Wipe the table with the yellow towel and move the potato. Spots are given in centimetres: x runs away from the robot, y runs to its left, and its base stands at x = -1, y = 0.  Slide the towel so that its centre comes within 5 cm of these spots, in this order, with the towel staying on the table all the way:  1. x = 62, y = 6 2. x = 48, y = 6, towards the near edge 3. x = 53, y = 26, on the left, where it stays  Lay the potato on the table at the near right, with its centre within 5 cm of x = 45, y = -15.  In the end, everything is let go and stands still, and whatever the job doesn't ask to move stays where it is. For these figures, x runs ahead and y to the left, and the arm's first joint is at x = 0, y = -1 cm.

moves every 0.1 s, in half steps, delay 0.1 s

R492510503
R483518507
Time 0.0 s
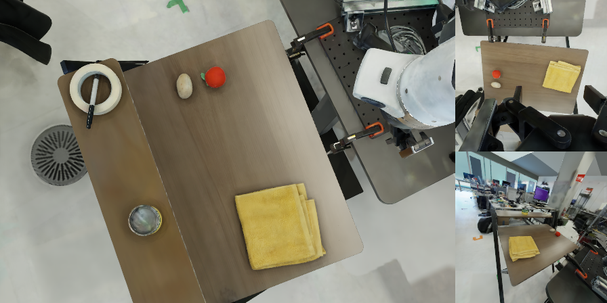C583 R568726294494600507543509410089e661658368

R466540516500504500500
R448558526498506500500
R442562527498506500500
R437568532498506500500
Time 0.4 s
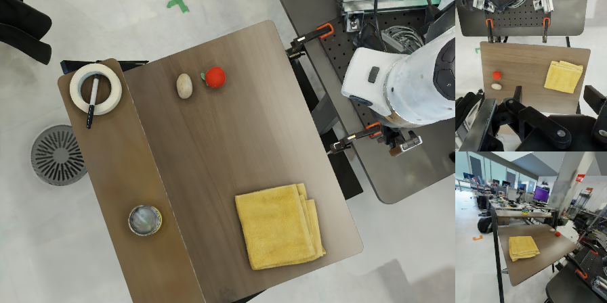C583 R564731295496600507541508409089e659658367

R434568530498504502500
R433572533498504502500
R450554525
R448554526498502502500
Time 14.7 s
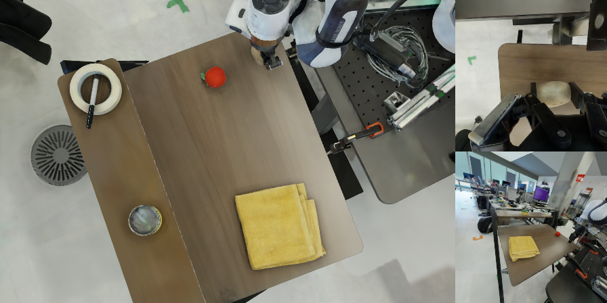C583 R530846356501600500539500408051e584683363

R468526502501492504538
R468522502499494504538
R468518502499494504538
R470516501501494504530
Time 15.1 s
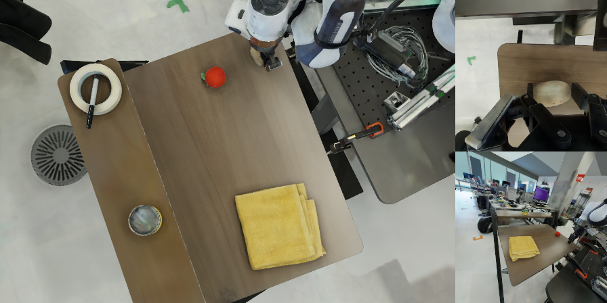C583 R530848356502600501539500408064e582684363

R470516501500494502520
R474516503500494502511
R482514501
R492510501
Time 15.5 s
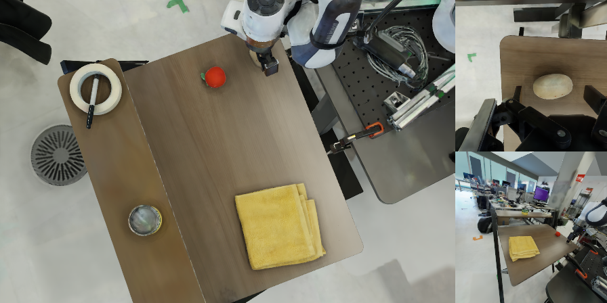C583 R526849356500600501541500409089e581686363

R498504500
hold
R502494500
R502494500
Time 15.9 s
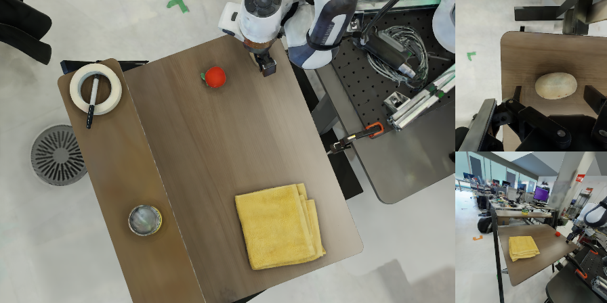C583 R525850356500600501541500409089e580687363

R502494500
R502494500
R502494500
R502494500
R502494500
R502494500
R504494499
R504494499
R506496499
R506498501
R506498501
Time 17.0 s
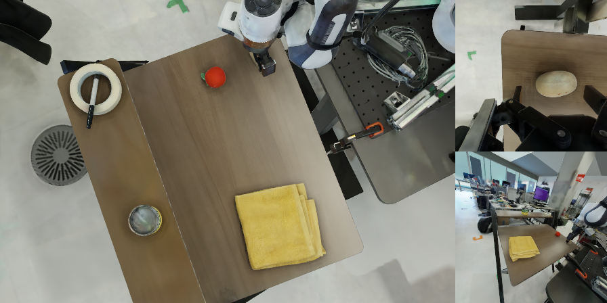C583 R525850356500600501542501409089e580687363

R504500499
hold
hold
hold
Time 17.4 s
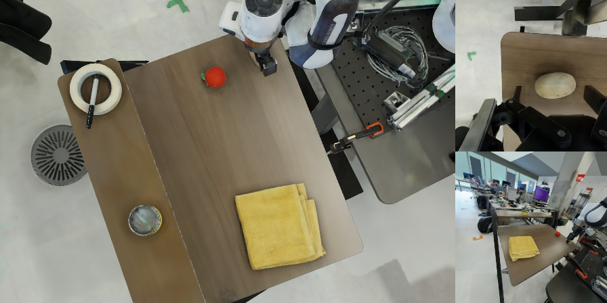C583 R526850356500600501542501409089e581686363

hold
R500488500
R500476500
R502442498500498500500
R503410495500494498500
R509396472500490498500
R515392450499486496500
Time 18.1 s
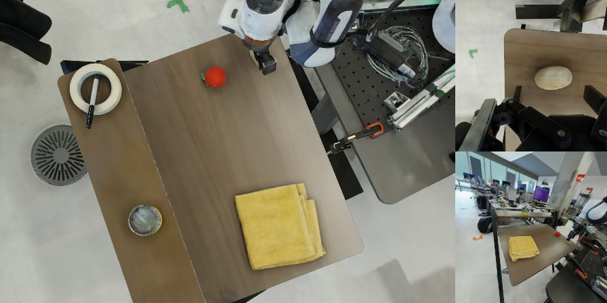C583 R524843355499600501542501409089e584683363

R522420429499484496500
R525452414499484496500
R526478410501484496500
R524496406501486496500
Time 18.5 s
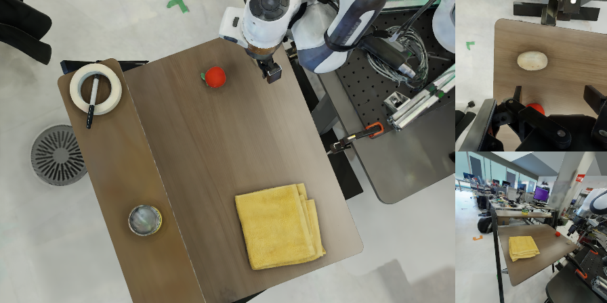C583 R526831345498600500549501413089e593675361

R519502405501488496500
R515502404501488496500
R511504404501490496500
R507504403504490497500
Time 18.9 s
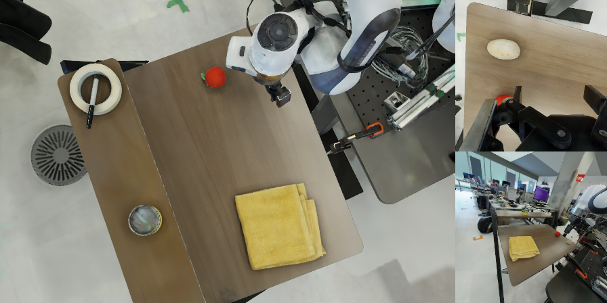C583 R529831330499600499557500418089e594674355

R503506404504490497500
R502508400504490497500
R502512400501490496500
R500514398501490496500
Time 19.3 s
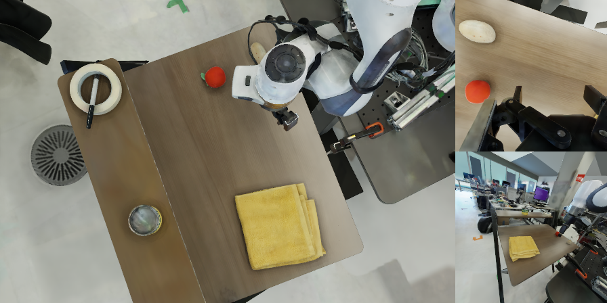C583 R532829316498600500562501422089e595674350

R498518399501490496500
R498518399503490495500
R498520397503490495500
R499520396504490497500
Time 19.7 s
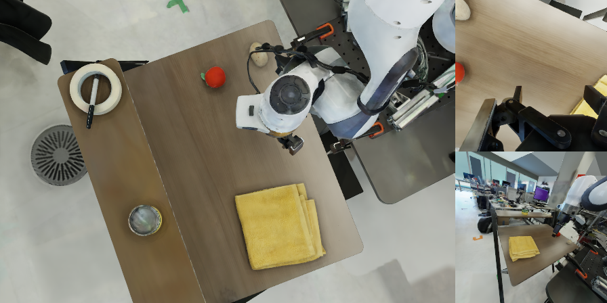C583 R534829302499600499568500427089e595676345

R499520394504490497500
R499520396504490497500
R499520394503490495500
R499520394501490496500
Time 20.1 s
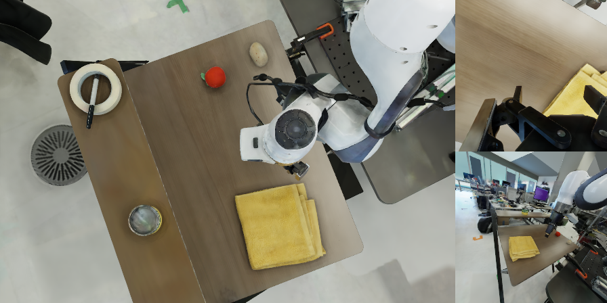C583 R535829287498600499573501432089e595678339

R497522395501490496500
R497522395504490497500
R499524394504490497500
R499524396504492497500
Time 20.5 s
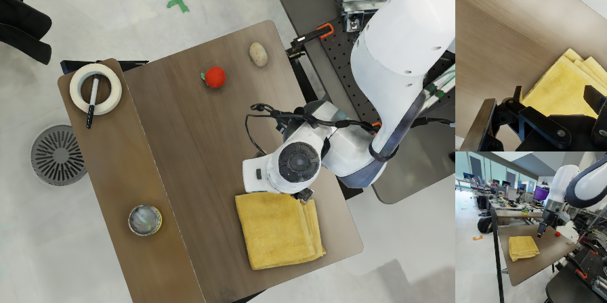C583 R537829273499600499578500437089e594681333

R496524421504494497500
R494522432504496497500
R492522443504498497500
R492520447504498497500
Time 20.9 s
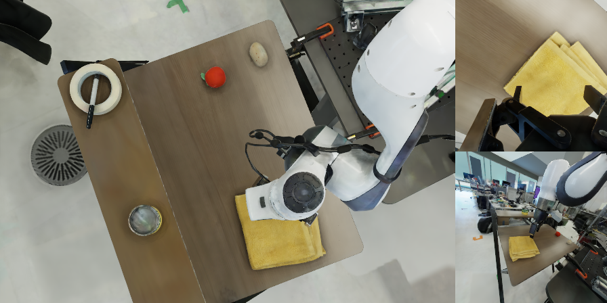C583 R538829261498600499581501441089e594685328

R495520450
R496520456504498497500
R495520462
R495520472
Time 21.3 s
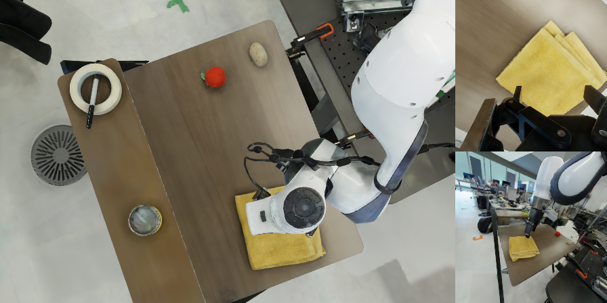C583 R539829255498600499583501444089e593687326

R493520475
R496520476503502495500
R495520474
R497520472504500497500
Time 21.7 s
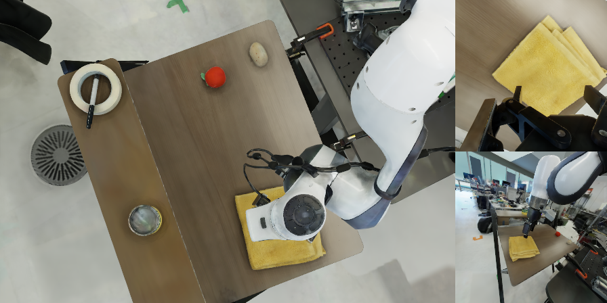C583 R539829252499600499583501445089e593688325

R496520476
R497520482
R496520487
R494518491
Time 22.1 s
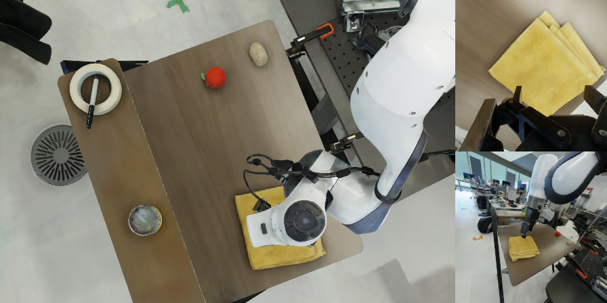C583 R539830250499600499584501446089e593689324

R495518493
R495518493
R495516493
R497514492
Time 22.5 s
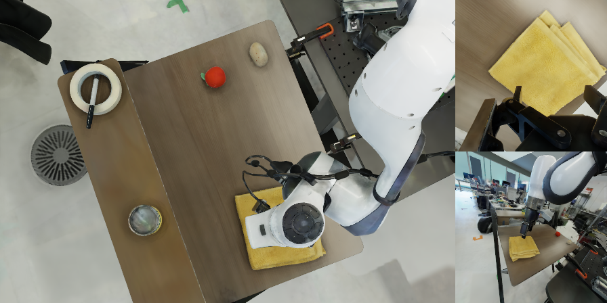C583 R538831250499600500584501445089e592690323

R499508494
hold
hold
R500494502
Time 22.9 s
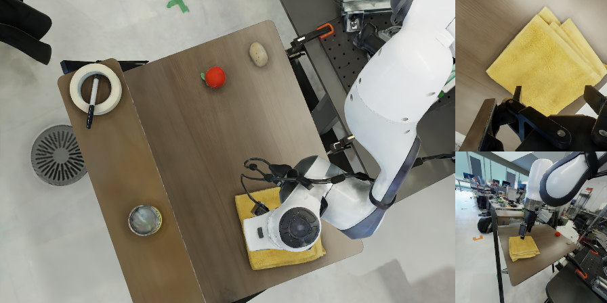C583 R538833249500600501583501445089e591692322

R501494504
R501496504
R503496504
R503496504
R503496506
R503496506
R503496506
R503510504
R503524504
R502554502
R502582498
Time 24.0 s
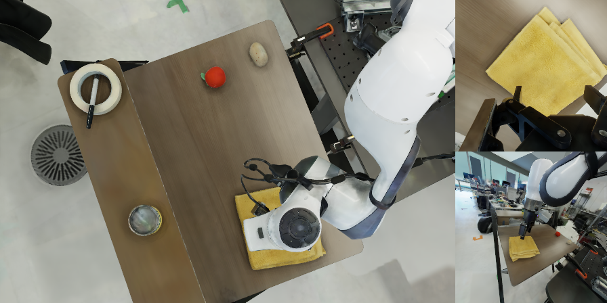C583 R538833249500600501583501445089e591693322

R499586494
R494586487
R487580482494502503500
R484572481494502503500
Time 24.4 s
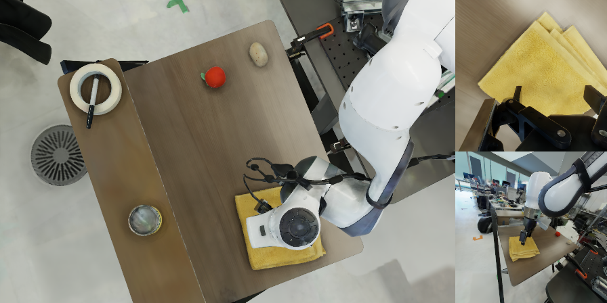C583 R541842251502600503583500445089e589697320

R482566481494502503500
R480554481495500505500
R481544483495500505500
R466534502495500505500
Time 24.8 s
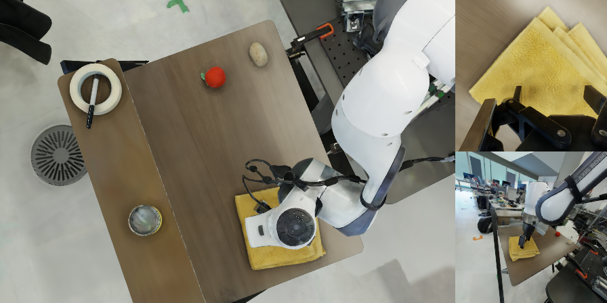C583 R540849251502600503583500445089e587702318

R453524521495500505500
R439520544495500505500
R430518560492500503500
R425518570492498503500
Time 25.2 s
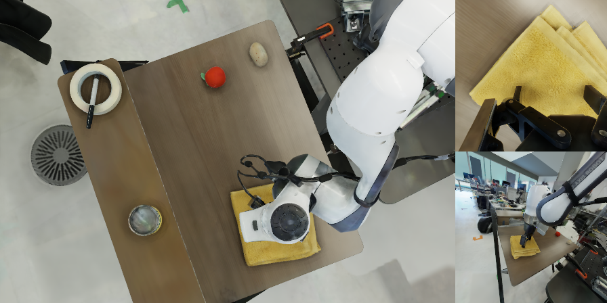C583 R536851255501600504582501443089e585703319

R426518576492496501500
R431518580494494501500
R437516579494494501500
R441516576494494501500
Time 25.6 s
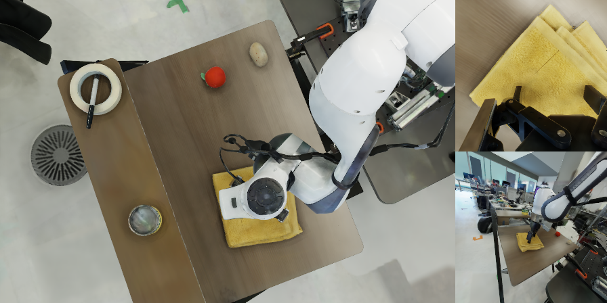C583 R525851266501600503582501442089e581704325

R441516576494494501500
R441516578494494501500
R439516578494494501500
R439514578494496503500
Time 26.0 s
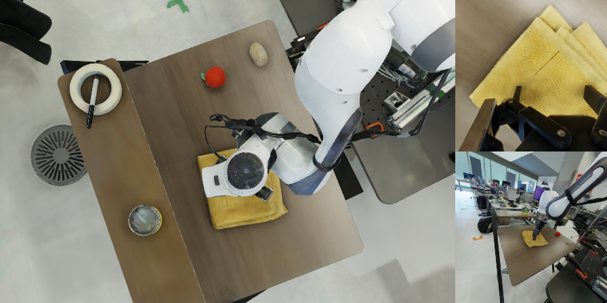C583 R516851278501600503582501443089e578704331

R437514577494496503500
R445510569494494503500
R453508564494494503500
R489500549494494503500
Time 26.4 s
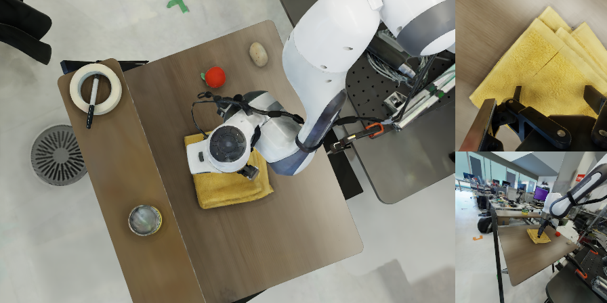C583 R508851290501600503582501442089e575704337

R519494535494494503500
R556494530494494501500
R583494532496494501500
R598494535496496501500
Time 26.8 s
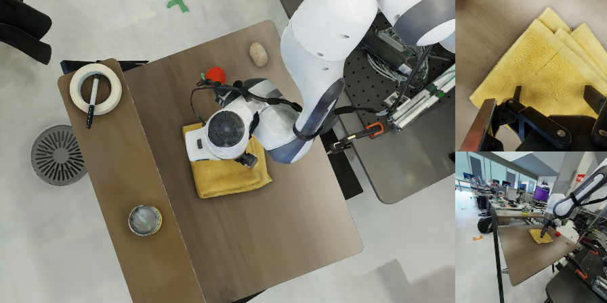C583 R509851295501600502582500443089e575701340

R603494540
R604494544
R604494546
R604494544
